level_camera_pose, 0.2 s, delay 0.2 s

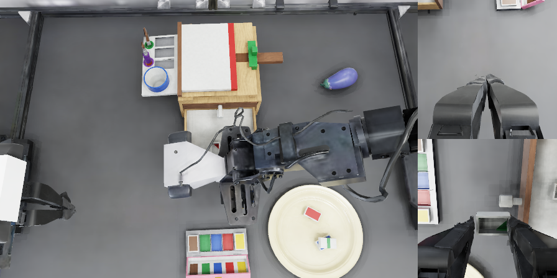R 25 586 102, -21 98 -1, -4 1 100, 29. L -204 472 48, 57 82 0, 1 0 -100, 0. Camera 679, -1 95 30, 100 1 0
R506647275479598499496501600029 L449618262557582500501500400000

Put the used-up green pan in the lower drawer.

R513648291481598499498501600024
